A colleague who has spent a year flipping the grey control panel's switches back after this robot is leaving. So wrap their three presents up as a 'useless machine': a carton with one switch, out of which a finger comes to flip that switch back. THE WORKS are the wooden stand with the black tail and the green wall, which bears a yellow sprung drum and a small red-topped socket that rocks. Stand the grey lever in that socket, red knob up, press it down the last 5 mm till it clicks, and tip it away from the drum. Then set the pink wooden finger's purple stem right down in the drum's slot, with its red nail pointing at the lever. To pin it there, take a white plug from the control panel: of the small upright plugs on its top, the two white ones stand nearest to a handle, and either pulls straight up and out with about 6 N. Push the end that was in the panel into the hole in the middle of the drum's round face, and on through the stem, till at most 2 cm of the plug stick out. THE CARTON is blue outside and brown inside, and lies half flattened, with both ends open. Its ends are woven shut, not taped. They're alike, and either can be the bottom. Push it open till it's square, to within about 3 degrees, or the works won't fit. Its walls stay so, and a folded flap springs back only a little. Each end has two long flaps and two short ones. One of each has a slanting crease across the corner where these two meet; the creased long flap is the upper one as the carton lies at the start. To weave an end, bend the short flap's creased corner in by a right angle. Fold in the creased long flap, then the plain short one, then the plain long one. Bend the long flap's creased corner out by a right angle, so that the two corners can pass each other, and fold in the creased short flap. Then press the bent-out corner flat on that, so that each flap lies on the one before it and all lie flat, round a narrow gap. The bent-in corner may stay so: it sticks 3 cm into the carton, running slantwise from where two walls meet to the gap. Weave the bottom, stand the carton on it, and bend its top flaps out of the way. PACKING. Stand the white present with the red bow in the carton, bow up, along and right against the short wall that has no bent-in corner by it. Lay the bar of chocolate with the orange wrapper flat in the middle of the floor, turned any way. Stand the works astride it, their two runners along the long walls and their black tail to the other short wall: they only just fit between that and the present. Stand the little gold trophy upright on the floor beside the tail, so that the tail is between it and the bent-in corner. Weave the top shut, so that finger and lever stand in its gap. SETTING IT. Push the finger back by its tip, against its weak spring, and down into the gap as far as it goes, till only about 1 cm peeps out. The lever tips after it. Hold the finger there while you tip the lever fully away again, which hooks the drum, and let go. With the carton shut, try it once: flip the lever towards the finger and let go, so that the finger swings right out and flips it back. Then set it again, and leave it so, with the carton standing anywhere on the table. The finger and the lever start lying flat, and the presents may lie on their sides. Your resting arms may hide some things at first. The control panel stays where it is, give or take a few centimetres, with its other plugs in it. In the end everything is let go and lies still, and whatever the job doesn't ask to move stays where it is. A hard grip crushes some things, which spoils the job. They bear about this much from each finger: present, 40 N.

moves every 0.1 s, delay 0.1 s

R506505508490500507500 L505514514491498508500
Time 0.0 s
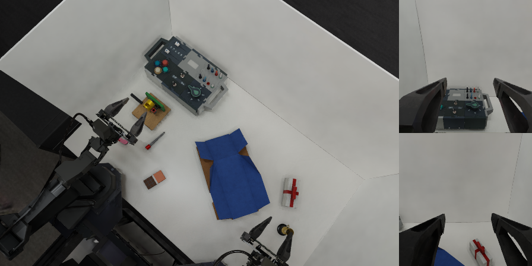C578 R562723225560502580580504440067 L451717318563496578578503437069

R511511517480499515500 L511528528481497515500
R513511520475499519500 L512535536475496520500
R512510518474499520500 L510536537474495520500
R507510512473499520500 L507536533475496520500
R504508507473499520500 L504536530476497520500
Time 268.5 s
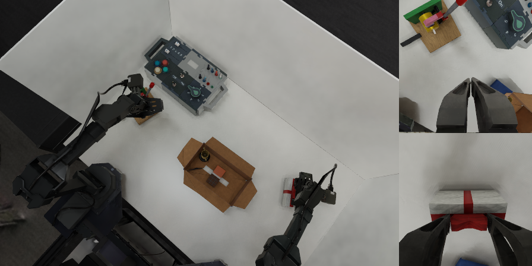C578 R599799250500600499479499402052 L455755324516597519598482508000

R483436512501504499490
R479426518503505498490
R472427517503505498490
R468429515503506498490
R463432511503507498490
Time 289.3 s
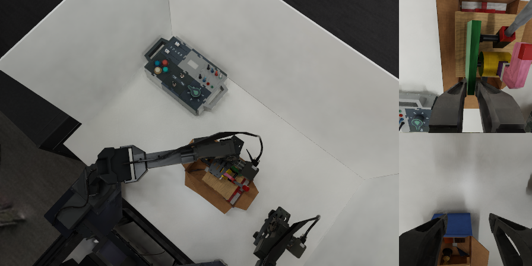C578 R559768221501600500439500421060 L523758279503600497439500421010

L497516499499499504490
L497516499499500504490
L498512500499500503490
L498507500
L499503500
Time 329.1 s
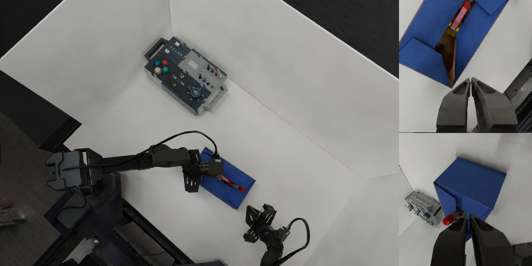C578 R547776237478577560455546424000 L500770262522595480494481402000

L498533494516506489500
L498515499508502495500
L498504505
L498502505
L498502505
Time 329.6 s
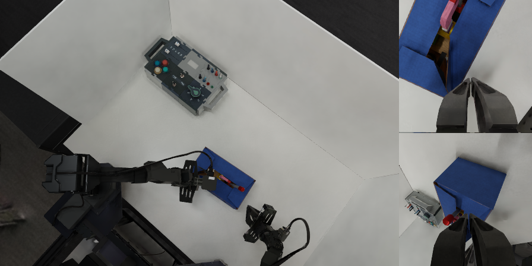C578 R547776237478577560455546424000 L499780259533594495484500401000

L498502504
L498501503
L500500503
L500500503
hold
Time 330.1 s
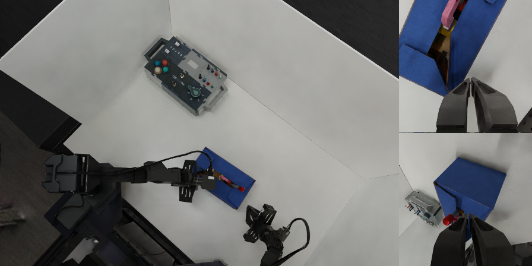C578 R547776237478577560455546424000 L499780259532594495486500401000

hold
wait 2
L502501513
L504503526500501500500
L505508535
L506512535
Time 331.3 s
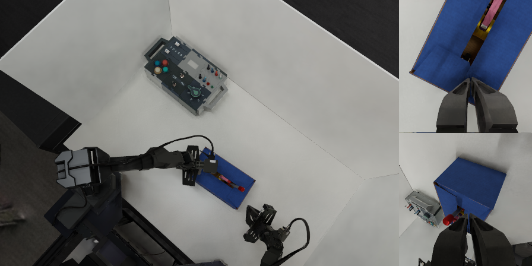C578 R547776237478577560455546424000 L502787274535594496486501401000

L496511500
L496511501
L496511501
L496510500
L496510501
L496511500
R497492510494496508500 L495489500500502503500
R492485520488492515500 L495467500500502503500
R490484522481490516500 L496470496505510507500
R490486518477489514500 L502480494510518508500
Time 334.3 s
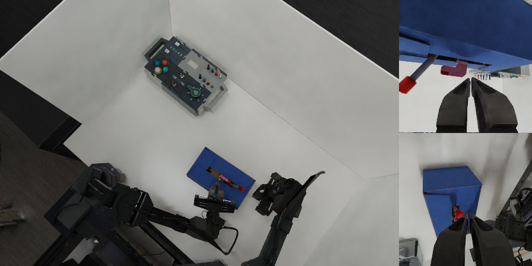C578 R550764247459591491451470418000 L521777258517559579402500521000

L535495489503501500500
L517496495
L505495499
L502496500
L502496501
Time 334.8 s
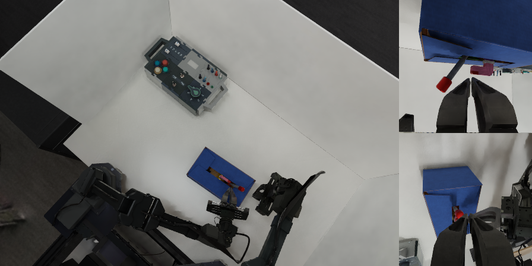C578 R550764247459591491451470418000 L531777254519556580403499524000

L502496501
L501497501
L501497500
hold
hold
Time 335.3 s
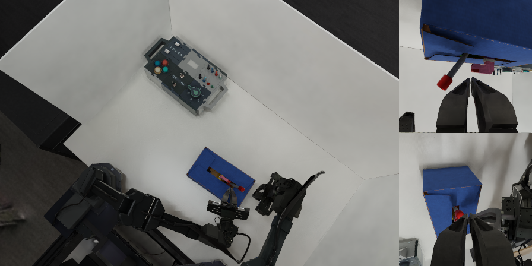C578 R550764247459591491451470418000 L531776255519556581403499524000

hold
hold
L501509505
L503518510
L501521514
L498518516
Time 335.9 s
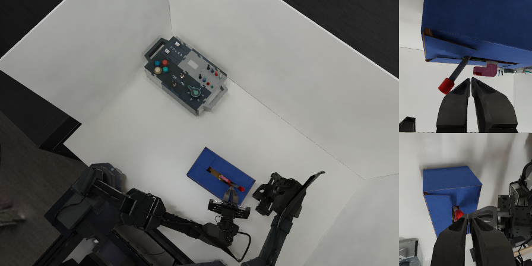C578 R550764247459591491451470418000 L533778256520556581403499524000

L491507518
L484497519
L479489519
L478483520
L476489520
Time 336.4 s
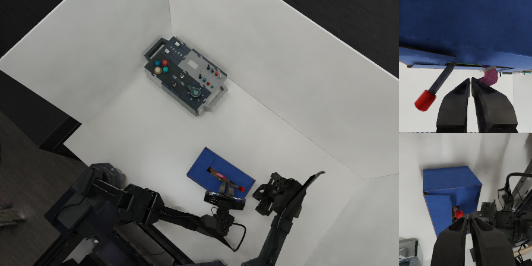C578 R550764247459591491451470418000 L528781264519556581403497525000

L474495520
L474502518
L478505515
L482506512
L485507509
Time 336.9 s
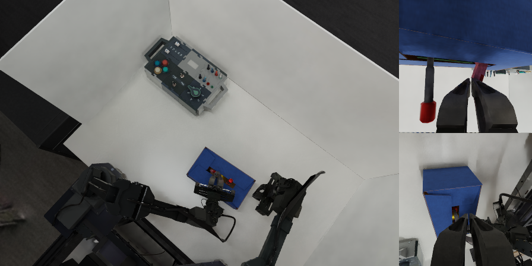C578 R550764247459591491451470418000 L519781271519556581403498524000

L488506507
L490505505
L491504505
L492503504
L493503504
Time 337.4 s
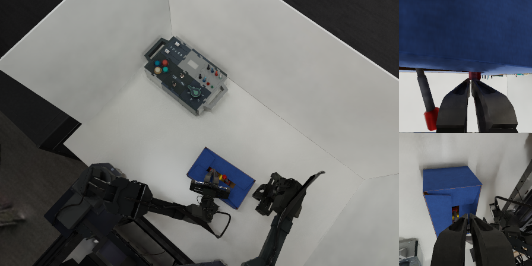C578 R550764247459591491451470418000 L515784273519556581403498525000

L493504503
L493505503
L494504503
L495502502
L495501502
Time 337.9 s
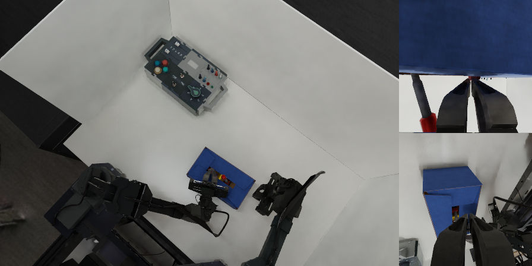C578 R550764247459591491451470418000 L514785274520555581403499525000

L495501502
L495502502
L496502502
L497501501
L497500501
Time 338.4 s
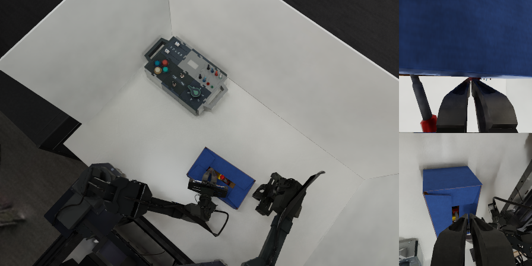C578 R550764247459591491451470418000 L514786274520555581403499524000

L498500501
hold
hold
R487498508
R474498516
R469497519
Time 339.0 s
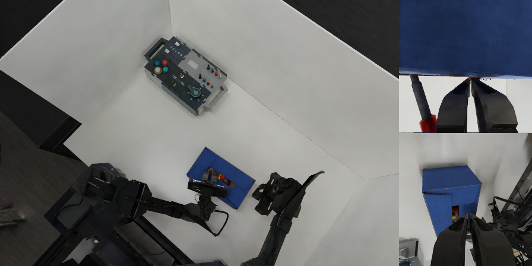C578 R548764248459591491450470419000 L514786274520556581403499524000

R466497521
R467497522
R469498521
R468501521
R467504523
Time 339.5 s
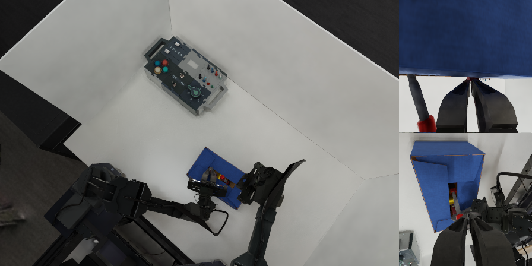C578 R534762257460591492451471418000 L513786275519556581403499524000

R470505521
R469510522
R469514523
R476512517
R487516509
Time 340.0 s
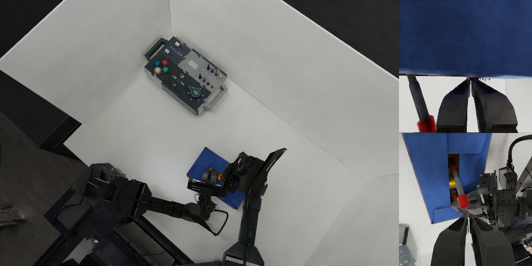C578 R521765266460591492451471418000 L513786275519556581403499524000

R497522504
R510518495
R520512484
R530506479
R533501478
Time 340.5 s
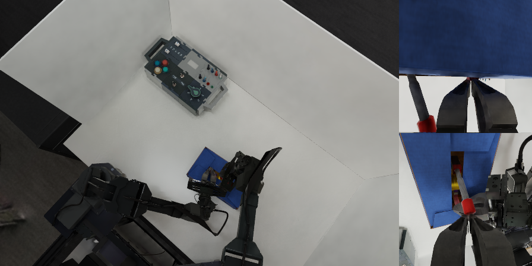C578 R522770266460591492452471417000 L513786275519556581403499524000

R525499482
R519500485
R516502486
R515503487
R515503488
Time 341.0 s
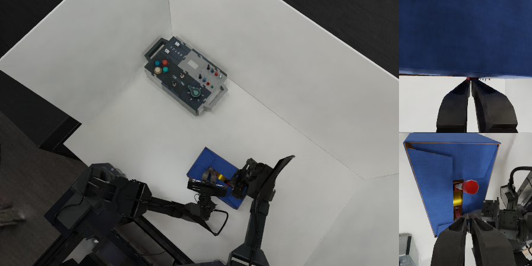C578 R531771260460591492451471418000 L513786275519556581403499524000

R511503490
R509504491
R508504492
R509504492
R510504491
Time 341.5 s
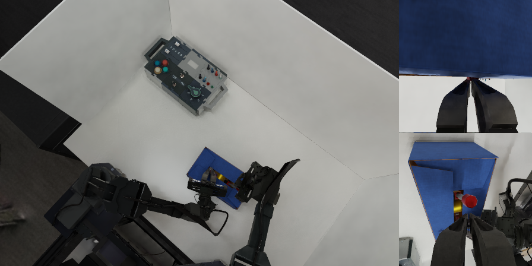C578 R535772257459591491451470418000 L513786275519556581403499524000

R508504493
R505502495
R503502496
R502502496
R502501496
R502501496
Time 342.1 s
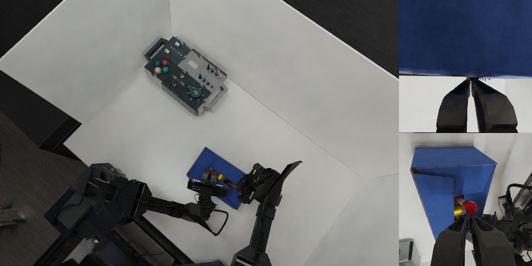C578 R536773256459591491451470418000 L513786275519556581403499524000

R502501497
R501501498
hold
hold
hold
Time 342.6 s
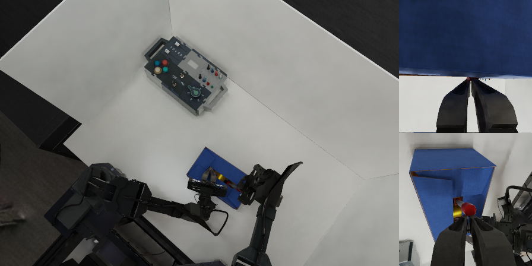C578 R537773255459591491451470418000 L513786275519556581403499524000

L500494500
L500489500
R499488501 L499480494
R496476503 L498472490
R501474501500500497500 L498467483
R507480499499500495500 L499466479
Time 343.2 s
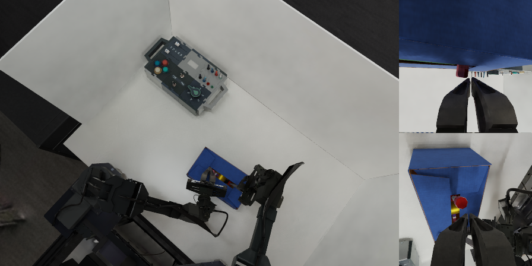C578 R537769254459591491451470418000 L512780274518556581403498523000

R508487497498500494500 L500469480
R506491499498500496500 L501477486
R508495498498500495500 L502486492
R510497497498500495500 L502493496
R511498496498500495500 L502494497
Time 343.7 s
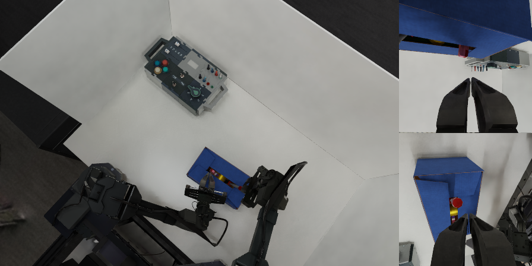C578 R540766252465593487450470419000 L511772268518556581403498523000

R511497497498500495500 L503494497
R510497497498501496500 L502496497
R508497498498501496500 L502497498
R508498498499501497500 L501498499
R508498499499501496500
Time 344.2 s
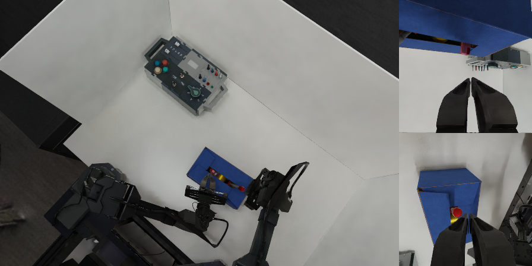C578 R544766249470594483448469420000 L511771268519556581403499523000

R507497500500501497500
R504498501
R502497502
R501498502
R501498503
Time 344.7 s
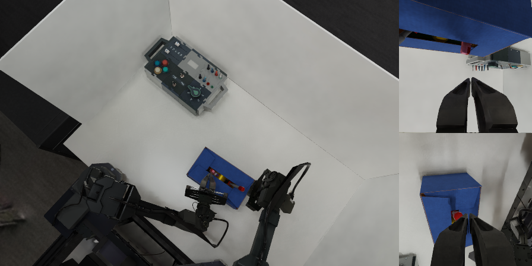C578 R546766248473595483447470420000 L512771268519556581403499523000

R501498502
R500498502
R500498502
R500498502
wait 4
R499511500
R499521501
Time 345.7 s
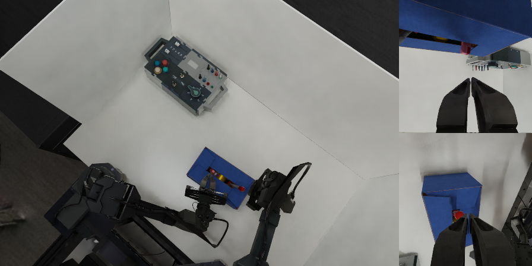C578 R546765249473595483447471421000 L512771268519556581403499523000

R497529501498500500500
R496534500497499501500
R487525503497499501500
R480514507498499501500
R473503510498498502500
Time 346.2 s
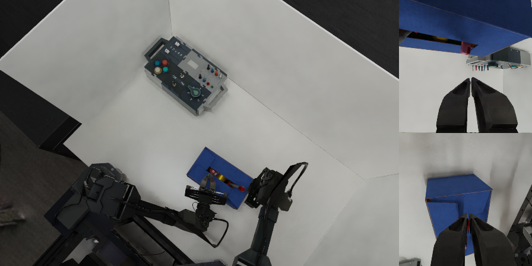C578 R546773251474595484445472421000 L512771268519556581403499524000

R472498512498498502500
R471497515
R468498517
R468501516
R468504515498498502500
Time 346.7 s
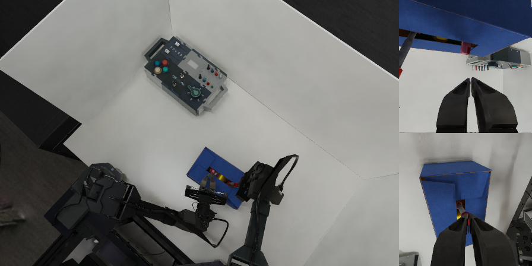C578 R537769257474595484445472421000 L512771268519556581403499524000

R477507509498498501500
R486509503498498501500
R499492495
R507474491498499502500
R522477483502499506500
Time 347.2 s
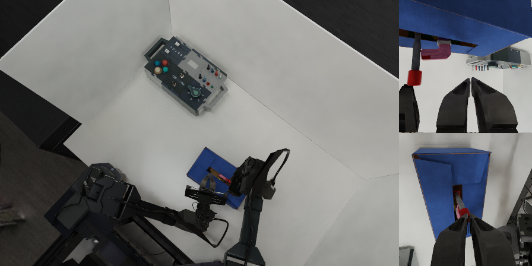C578 R532767259473595483447470421000 L512771268519556581403499524000

R536485476506500509500
R545499470507502511500
R545506467506502512500
R527506478504501508500
R510505488502500504500
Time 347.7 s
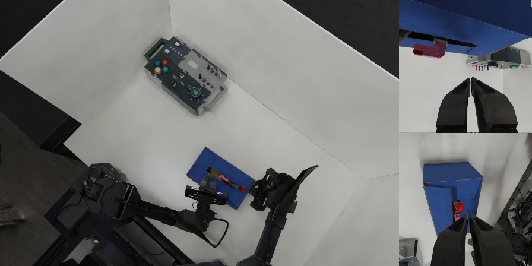C578 R548763249462592491450471419000 L512771268519556581403499524000

R497503496
R495502498
R495502498
R495502498
R496502499
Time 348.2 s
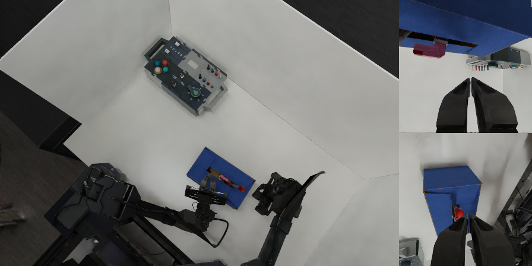C578 R549763247460591492450471418000 L512771268519556581403499524000

R497501500
hold
hold
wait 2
L513502492
L525503483
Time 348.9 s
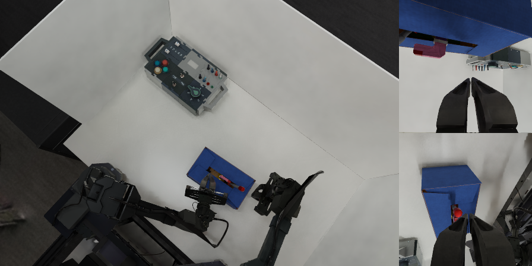C578 R549763247460591491451471418000 L512770267519556581403499524000

L533507478
L535509475
L535510476
L536509476
L523507484
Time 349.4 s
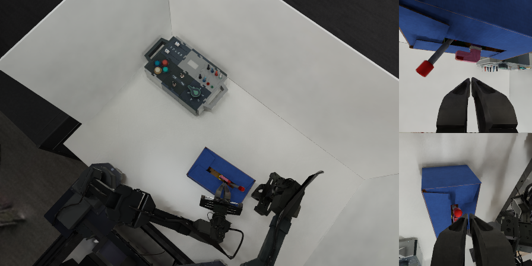C578 R549763247460591491451471418000 L526771258520556581403500524000

L511506493
L502505499
L501504500
L500504501
L500504501
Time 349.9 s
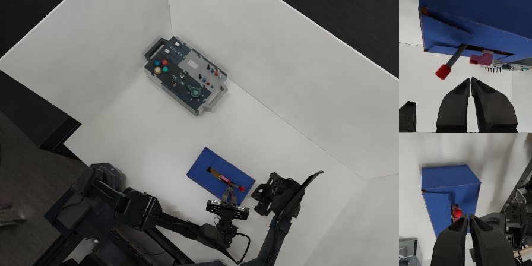C578 R549763247460591491451471418000 L531772255520556581403500524000

L500504501
hold
hold
hold
hold
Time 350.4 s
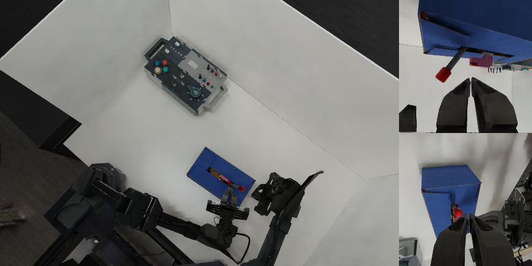C578 R549763247460591491451471418000 L531773255519556581403499524000

L502511503
L505522506
L506525510
L505522515
L498509519
L489499521
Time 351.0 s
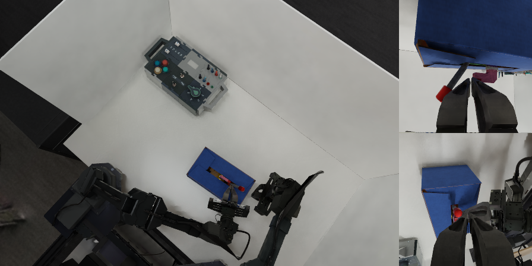C578 R549763247460591491451471418000 L532781257520556581403498525000

L482491522
L480481522
L476485523
L474491523
L474498521
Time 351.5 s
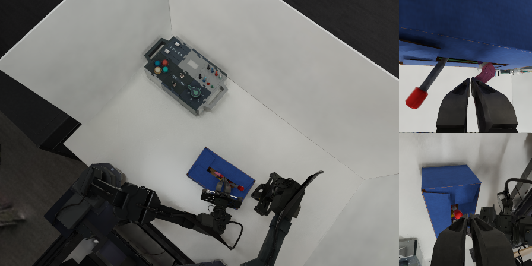C578 R549763247460591491451471418000 L525780265519556581403497525000

L477503519
L481504515
L485504513
L488504510
L489504509
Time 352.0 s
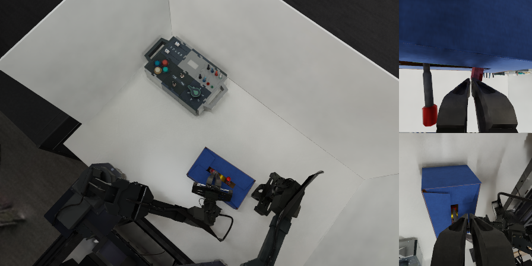C578 R549763247460591491451471418000 L517782271519556581403498525000

L490503508
L493501507
L494501507
L494503505
L493504506
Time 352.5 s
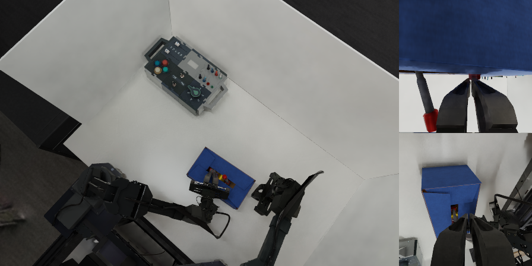C578 R549763247460591491451471418000 L515785273519556581403498525000

L494503505
L494502504
L495502504
L495502504
L495502504
L495502504
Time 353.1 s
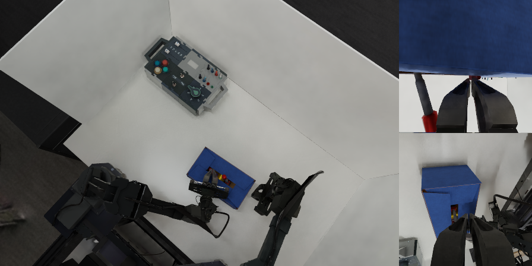C578 R549763247460591491451471418000 L515785273520555581403499525000

L496502504
L497500502
hold
hold
hold
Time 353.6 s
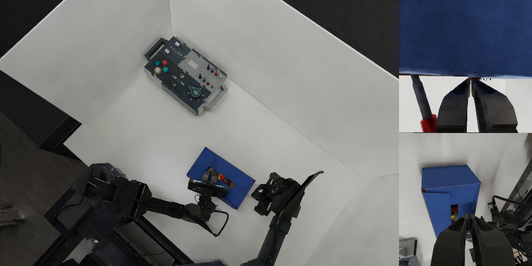C578 R549763247460591491451471418000 L514786274520556581403499524000

hold
R487500508
R475499516
R470499519
R468498522
R468498524
R471499523
